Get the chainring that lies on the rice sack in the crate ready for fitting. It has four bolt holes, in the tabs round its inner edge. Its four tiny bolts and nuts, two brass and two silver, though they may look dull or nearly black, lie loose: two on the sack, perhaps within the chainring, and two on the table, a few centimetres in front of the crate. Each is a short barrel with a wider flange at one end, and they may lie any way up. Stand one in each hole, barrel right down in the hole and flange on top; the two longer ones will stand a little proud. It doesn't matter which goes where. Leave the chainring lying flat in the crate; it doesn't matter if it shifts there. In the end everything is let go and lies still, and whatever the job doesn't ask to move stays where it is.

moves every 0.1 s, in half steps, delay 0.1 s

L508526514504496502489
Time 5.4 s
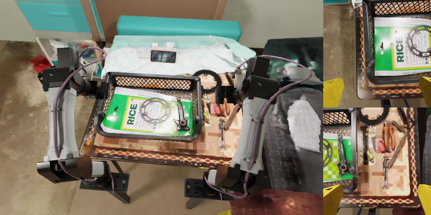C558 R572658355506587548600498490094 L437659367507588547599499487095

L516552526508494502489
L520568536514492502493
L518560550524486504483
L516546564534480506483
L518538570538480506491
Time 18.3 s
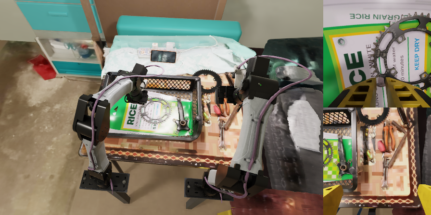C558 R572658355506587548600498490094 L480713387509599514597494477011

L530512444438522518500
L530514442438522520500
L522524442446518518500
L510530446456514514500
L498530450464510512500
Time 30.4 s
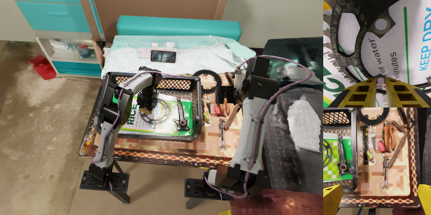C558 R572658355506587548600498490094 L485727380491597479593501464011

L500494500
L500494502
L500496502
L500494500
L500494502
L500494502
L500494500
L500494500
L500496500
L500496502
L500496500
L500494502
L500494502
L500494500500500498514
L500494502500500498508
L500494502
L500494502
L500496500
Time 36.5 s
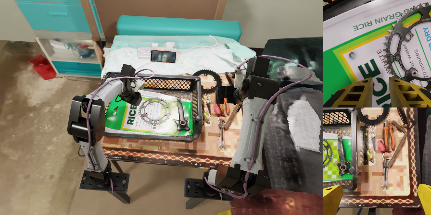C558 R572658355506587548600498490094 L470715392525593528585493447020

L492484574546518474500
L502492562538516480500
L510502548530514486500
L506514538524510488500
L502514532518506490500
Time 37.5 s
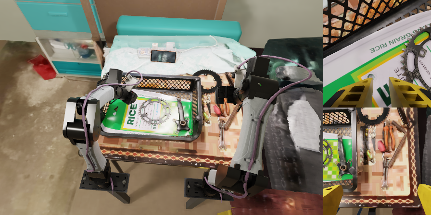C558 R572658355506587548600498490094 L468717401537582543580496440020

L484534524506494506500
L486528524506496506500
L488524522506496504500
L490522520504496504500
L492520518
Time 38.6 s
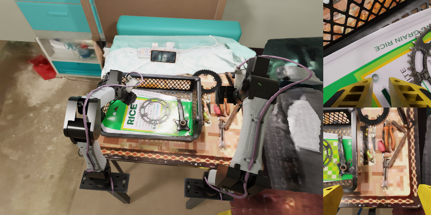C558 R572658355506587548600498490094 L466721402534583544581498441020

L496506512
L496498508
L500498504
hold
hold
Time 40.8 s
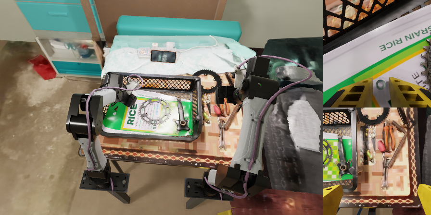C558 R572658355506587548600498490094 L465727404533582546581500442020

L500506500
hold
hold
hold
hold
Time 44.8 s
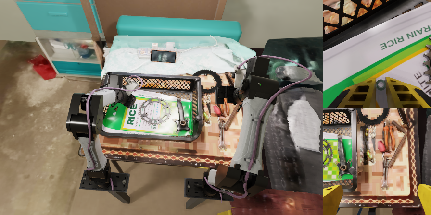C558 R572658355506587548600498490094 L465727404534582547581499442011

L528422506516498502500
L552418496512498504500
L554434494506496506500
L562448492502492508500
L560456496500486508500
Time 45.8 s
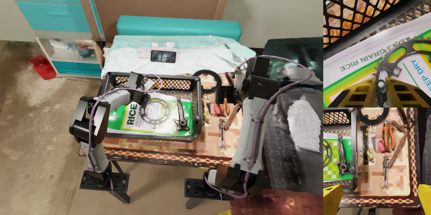C558 R572658355506587548600498490094 L487718398531583547580503440011

L514494510504488502500
L502508512504488502500
L498516514504490502500
L498516512504490502500
L500514508502494500500
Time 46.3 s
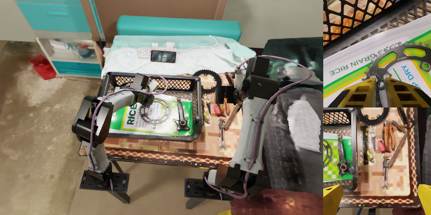C558 R572658355506587548600498490094 L489720398530583547581503442012

L504510506502496498500
L510510504502498496500
L512510500500500494500
L516510498498500492500
L514506498500500494500
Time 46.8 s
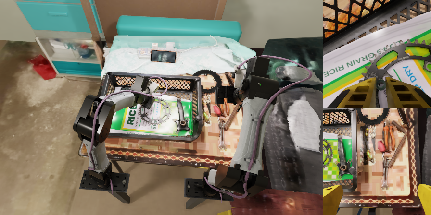C558 R572658355506587548600498490094 L490723397532583546581502441012

L510502500
L508500502
L508496504
L506496504
L506498504
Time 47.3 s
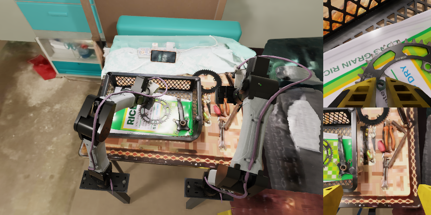C558 R572658355506587548600498490094 L491723397533582546581501441012

L506498502
L506496504
L506498502
L506498502
L506498502
L506498502
L506498502
L504498502
L502498504
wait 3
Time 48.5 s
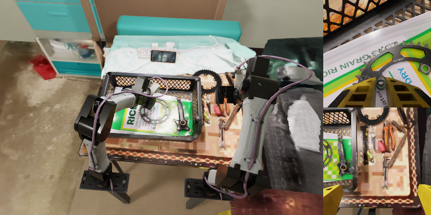C558 R572658355506587548600498490094 L492723397534582546581500441012

L498498504
L498498504
L498498504
L498498502
L498498502
L498498502
L500498502
L500504502
L502510500
L502514498
L502516496
L500514494
L500510496
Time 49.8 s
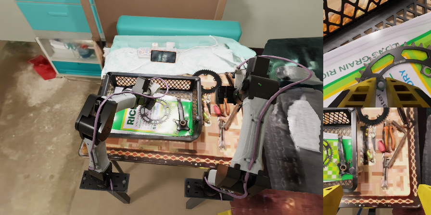C558 R572658355506587548600498490094 L492725398533582547581501442012

L498508496
L498506496
L498506494
L498506494
L498506494
L498506494
L498506494
L498506494
L498504496
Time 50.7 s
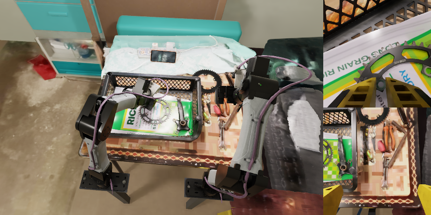C558 R572658355506587548600498490094 L492725397533582547581501442012

hold
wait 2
L500502500
L500504500
L500504500
hold
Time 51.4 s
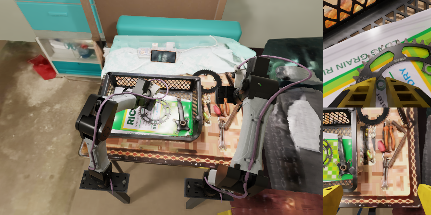C558 R572658355506587548600498490094 L492726397533582547581501442012

hold
hold
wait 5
L500502500
L500506500
L500506500
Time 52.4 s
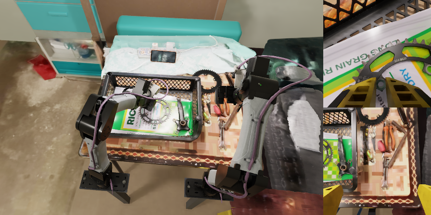C558 R572658355506587548600498490094 L492726397533582547581501442012

hold
hold
hold
hold
hold
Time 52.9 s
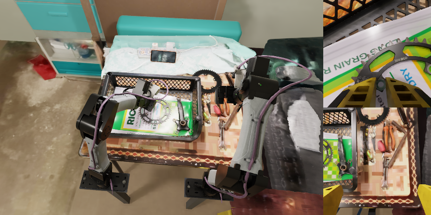C558 R572658355506587548600498490094 L492727397533582547581501442012

L500498500500500500514
L500498500500500500508
hold
hold
hold
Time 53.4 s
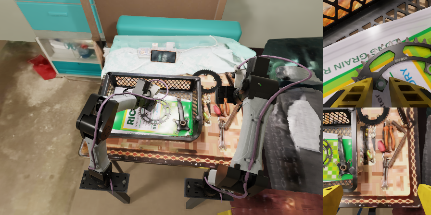C558 R572658355506587548600498490094 L492727397533582547581501442020

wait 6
L502486502502500498500
L502474504504500496500
L504454506510500494500
L504434510514500492500
L496404484514496494500
L486384456512494496500
L476394432508490500500
L470420420502488504500
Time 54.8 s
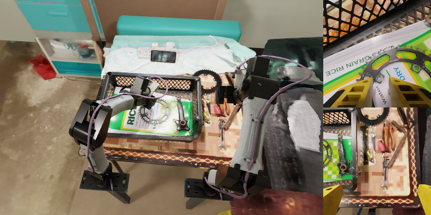C558 R572658355506587548600498490094 L491711393535577554582503443020

L464454418496486506500
L458474414494486508500
L456476412494484508500
L458472416498482508500
L462470416498484506500
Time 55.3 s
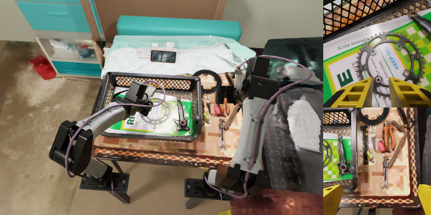C558 R572658355506587548600498490094 L486702376529578556586505449020

L462476414498484504500
L460482412496484504500
L460488410496484504500
L462492410496482504500
L460496410496482504500
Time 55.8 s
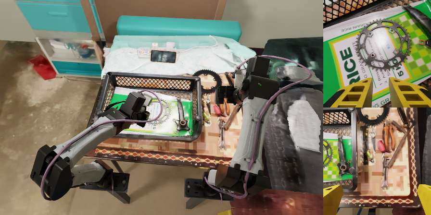C558 R572658355506587548600498490094 L483698360526578557588505453020

L458506410496482504500
L456512412496480504500
L456518416496480504500
L458534424496480504500
L458550432498478504500
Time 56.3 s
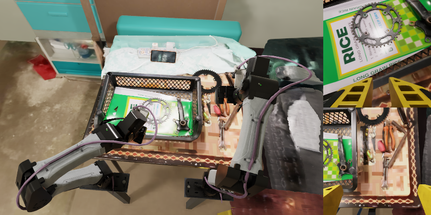C558 R572658355506587548600498490094 L480698342525578557590504456020

L458558442498478504500
L466568468500478502500
L472570494502478500500
L482572508504480500500
L494540512506486496500
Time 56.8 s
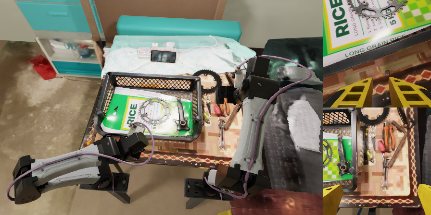C558 R572658355506587548600498490094 L474714333518581556593506463020

L506528518508492494500
L512522520508494492500
L510528518506496496500
L506524516506496498500
L508516512504498496500
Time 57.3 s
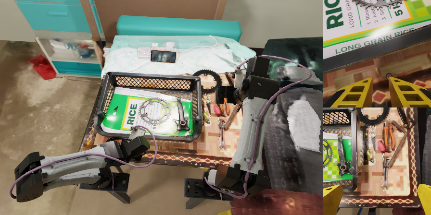C558 R572658355506587548600498490094 L476722334517581557594505465020

L508510506502498494500
L508510504500500496500
L508512500498500496500
L508516496496502496500
L506518494494502496500
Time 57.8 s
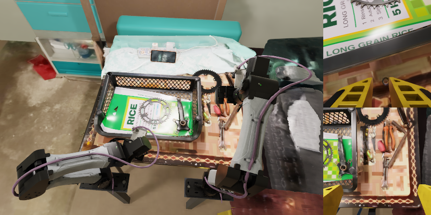C558 R572658355506587548600498490094 L478723335519580556593503465020

L504514494494502496500
L504508496
L500504498
hold
L496502500
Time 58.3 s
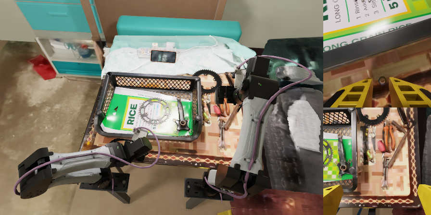C558 R572658355506587548600498490094 L479725334520581554593501463020

L496502500
L496502500
L496502502
L496502502
L496502502
L496502500
L494504500
L496502500
L496502500
L496502500
L496502500
L496502500
L496502500
L496502500
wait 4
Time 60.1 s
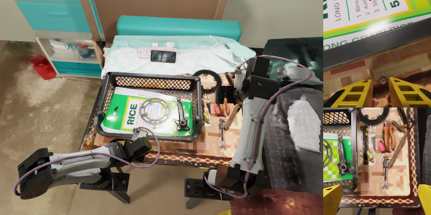C558 R572658355506587548600498490094 L478725334520582554593501464020

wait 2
L500506500
L502512500
L504516502
L506518502
L510516504
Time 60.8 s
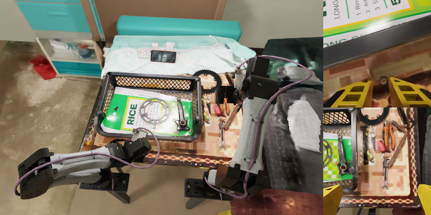C558 R572658355506587548600498490094 L478728334520582554593501464020

L508512502
L508504502
L508500502
L506498502
L504498502
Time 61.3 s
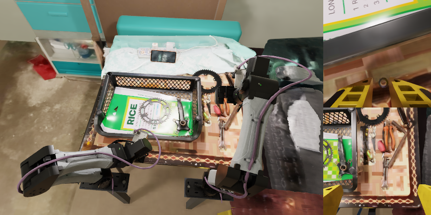C558 R572658355506587548600498490094 L479729334520582554593501464020

hold
hold
L504504500
L506508502
L506508502
L504506500
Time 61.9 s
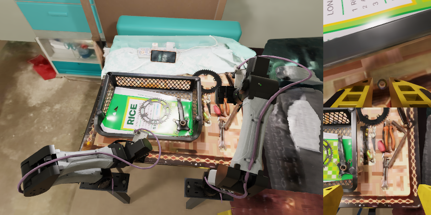C558 R572658355506587548600498490094 L479730334520582554593501464020

L504502500
hold
hold
hold
L502502500500500502495
L500502500500500502495
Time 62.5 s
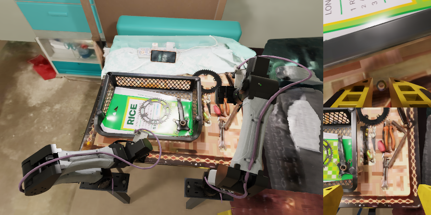C558 R572658355506587548600498490094 L479730334520582554593501464018

L500500500500500500493
L502498500502500500494
L502498500502500500495
L502498500502500500495
L502496502502500500495
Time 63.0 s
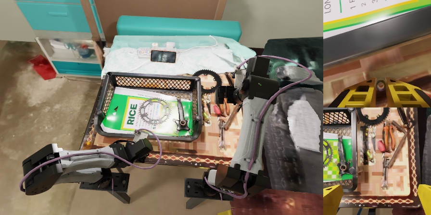C558 R572658355506587548600498490094 L479730334520582554593501464011

L500498502502500500495
L502498502502500500506
hold
hold
hold
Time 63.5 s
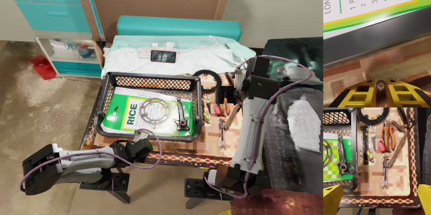C558 R572658355506587548600498490094 L479730334520582554593501464011

hold
L506486504504500494500
L510472506506500486500
L518452510512500476500
L522438510514500468500
L516412502510498480500
L508388494506498494500
L516374510500498504500
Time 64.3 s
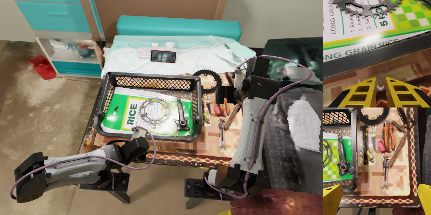C558 R572658355506587548600498490094 L484717335533574559592489463011

L522370530496498506500
L522408548492500510500
L524446552488506514500
L530466548486512512500
L540470552488514506500
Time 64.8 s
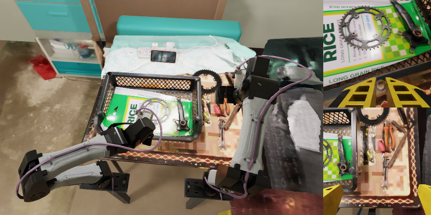C558 R572658355506587548600498490094 L490699345528577558594491467011

L548464562492514500500
L550466570494514500500
L550472576498512500500
L552476580500512498500
L552480582502510498500
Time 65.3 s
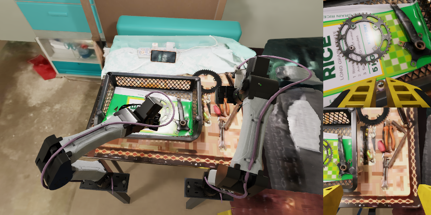C558 R572658355506587548600498490094 L497697360526582552593493464011

L540480560502508496500
L538486562504508496500
L538492568504508496500
L544498586504506496500
L536496566504506496500
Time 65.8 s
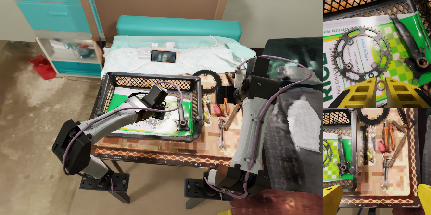C558 R572658355506587548600498490094 L503700372525583550593495463011

L534502562504506496500
L534510562504506496500
L540520578504504496500
L532514562504504496500
L528524550504504496500
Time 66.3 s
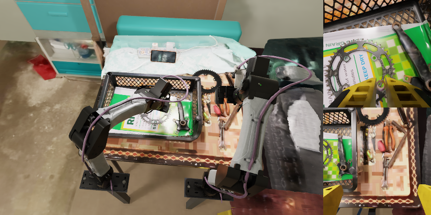C558 R572658355506587548600498490094 L507707383522584549593497463011

L526530544504504494500
L528538548504504494500
L522532542504504494500
L518524532506504494500
L516514524506504492500
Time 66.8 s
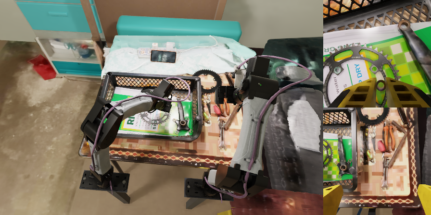C558 R572658355506587548600498490094 L509716387522585549593498462011

L512520518506504494500
L506532510
L502530506
L498522510500500500500
L496514512504498500500
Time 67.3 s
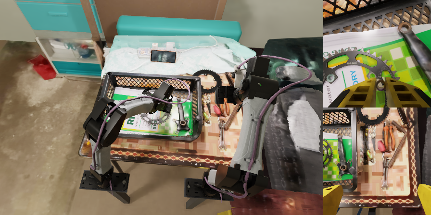C558 R572658355506587548600498490094 L510720389524583550592497462011

L494516514504498502500
L488520514504496504500
L486520516506494506500
L486516514506496506500
L488512514504496504500
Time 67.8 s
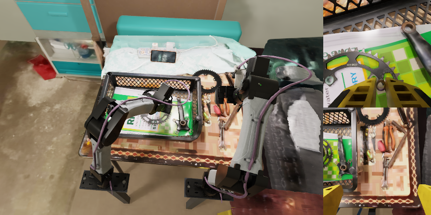C558 R572658355506587548600498490094 L509722389522582552593499463011

L492508512
L494506510
L494508510
L494508508
L494508508
L494508508
L494508508
L494508508
L494506508
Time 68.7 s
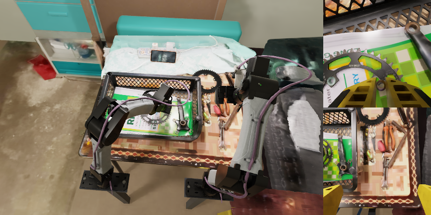C558 R572658355506587548600498490094 L509723390520582553593500464011

L496502506
hold
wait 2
L500504502
L498510502
L498516504
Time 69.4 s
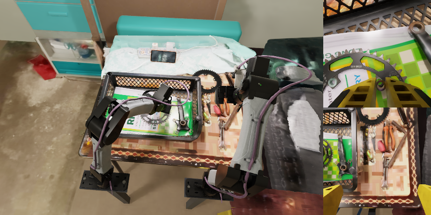C558 R572658355506587548600498490094 L509723391520582554593500464011

L496518502
L496514500
L498508498
hold
hold
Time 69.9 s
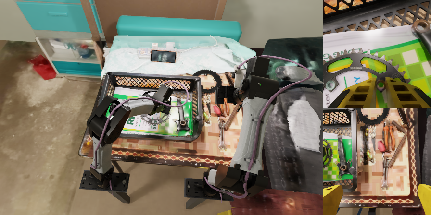C558 R572658355506587548600498490094 L508725392520582554593501464011

L498504496
L498504496
L498504498
hold
hold
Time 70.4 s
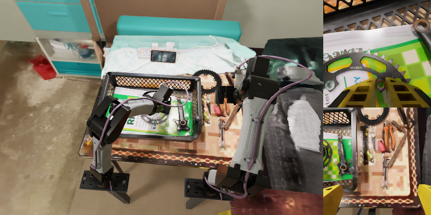C558 R572658355506587548600498490094 L508725391520582554593501464011

L500504498
L500508496
L498508496
L498508496
L500504498
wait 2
L500506498
L500510498
L500510498
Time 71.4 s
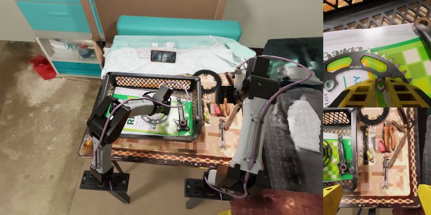C558 R572658355506587548600498490094 L508726391520582554593501464011

L500508498
hold
hold
hold
L500502498500500500514
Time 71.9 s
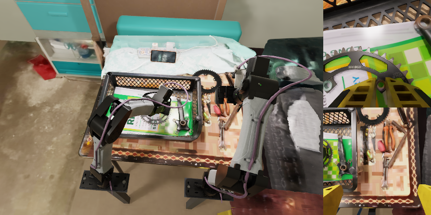C558 R572658355506587548600498490094 L508727391520582554593501464011

L500502498500500500508
hold
hold
hold
hold
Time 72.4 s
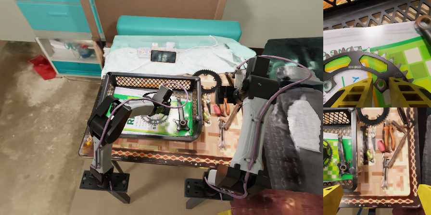C558 R572658355506587548600498490094 L508727391520582554593501464019

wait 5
L502488500502500498500
L502476502504500496500
L504456504508500494500
L506436506512500490500
L508404480518496492500
L510376454522490494500
L512380432524486496500
L516402420522484496500
L504434422518480498500
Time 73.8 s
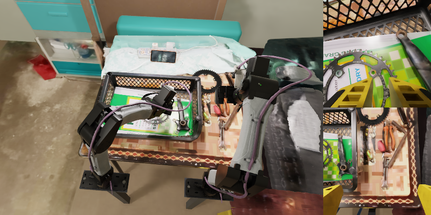C558 R572658355506587548600498490094 L512710383522574564594502466019

L498456424516478498500
L498458424516478496500
L502452422518478494500
L500454450516482492500
L498456450516482492500
